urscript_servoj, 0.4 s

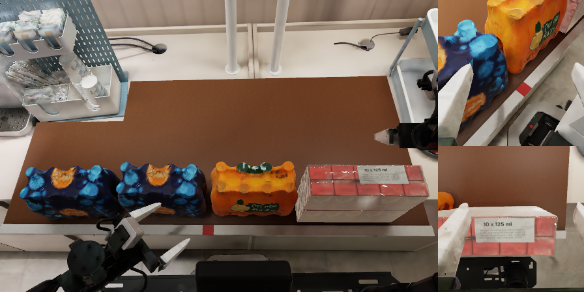R joints -1 97 -114 79 -1 -1, 291 -340 334, 50 -1 -87, -3 -100 -1, 97. L joints -47 56 -12 -25 -3 -1, 156 146 236, 61 -72 -33, -76 -65 -1, 98. Camera -23 3 908, 47 4 -88, -1 -100 -6
servoj([-0.0262, 1.6866, -1.9977, 1.3861, -0.0169, -0.0101]) # right
rq_move(3) # right
servoj([-0.8246, 0.9714, -0.2033, -0.4429, -0.0480, -0.0101]) # left
rq_move(1) # left

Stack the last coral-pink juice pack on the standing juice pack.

halt
